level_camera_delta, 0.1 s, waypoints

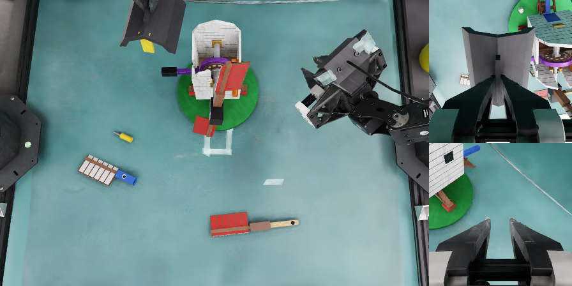R 162 627 277, -43 57 70, 73 -23 64, 20. L -110 515 333, -3 99 -11, 99 1 -15, 5. Camera 786, -2 98 22, 100 2 0

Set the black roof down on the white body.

R480479494512497514501 L548481487501490500495
